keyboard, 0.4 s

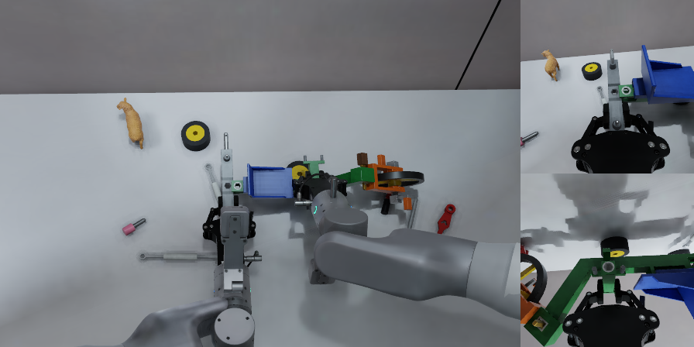R 97 960 462, -7 71 71, -100 -4 -6, 16. L -56 986 421, -7 26 96, 100 6 6, 20. Camera 1052, 0 90 44, 100 0 0

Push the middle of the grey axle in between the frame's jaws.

R> x16 L> d2 x20
